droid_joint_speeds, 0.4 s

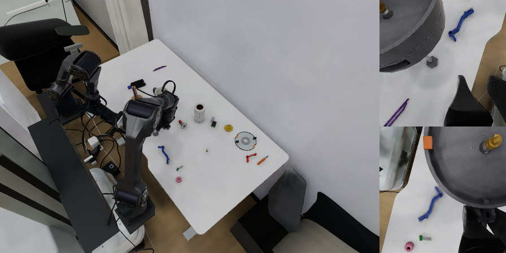R joints 32 121 -72 16 42 -87, 302 -50 148, -5 19 -98, 94 33 2, 22. L joints -56 130 -14 -3 -67 18, 163 55 97, 40 -58 -71, -91 -37 -20, 32. Camera -2 -611 1095, 34 43 -84, 78 -62 0

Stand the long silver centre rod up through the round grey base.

[0.01, 0.33, 0.03, 0.15, -0.35, -0.18, 1.00, 0.00, 0.00, 0.00, 0.00, 0.00, 0.00, 0.66]
